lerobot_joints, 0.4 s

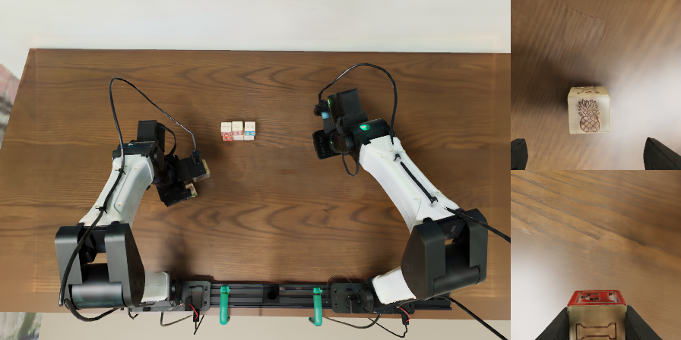R joints 16 97 71 -41 -1 0, 378 -139 123, 38 12 -92, 27 -96 -1, 29. L joints 2 91 56 -53 12 70, 273 235 70, 6 -19 -98, -92 -40 2, 68. Camera 27 37 896, 33 1 -94, 1 -100 0
{"right_j1.pos": 16.2, "right_j2.pos": 96.5, "right_j3.pos": 71.1, "right_j4.pos": -40.9, "right_j5.pos": -1.1, "right_j6.pos": 0.4, "right_grip.pos": 32, "left_j1.pos": 2.4, "left_j2.pos": 90.8, "left_j3.pos": 55.7, "left_j4.pos": -52.6, "left_j5.pos": 11.6, "left_j6.pos": 69.8, "left_grip.pos": 75}

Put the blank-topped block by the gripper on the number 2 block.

{"right_j1.pos": 22.9, "right_j2.pos": 103.7, "right_j3.pos": 83.1, "right_j4.pos": -44.6, "right_j5.pos": 4.1, "right_j6.pos": 10.3, "right_grip.pos": 0, "left_j1.pos": 2.4, "left_j2.pos": 90.7, "left_j3.pos": 55.7, "left_j4.pos": -52.5, "left_j5.pos": 11.6, "left_j6.pos": 69.8, "left_grip.pos": 76}
